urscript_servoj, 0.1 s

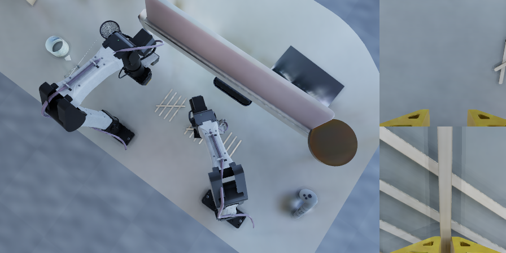R joints 51 117 82 -57 0 106, 231 -24 28, -2 -3 -100, -82 -57 3, 5. L joints -4 85 73 -79 0 -3, 247 292 155, -1 0 -100, -1 -100 0, 23. Camera 124 -43 964, 9 7 -99, 58 -81 -1
servoj([0.8882, 2.0445, 1.4361, -1.0009, 0.0062, 1.8536]) # right
rq_move(242) # right
servoj([-0.0729, 1.4897, 1.2805, -1.3769, 0.0064, -0.0584]) # left
rq_move(193) # left

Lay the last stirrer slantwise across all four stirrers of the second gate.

servoj([0.8864, 2.0644, 1.4557, -0.9804, 0.0003, 1.8568]) # right
rq_move(255) # right
rq_move(191) # left
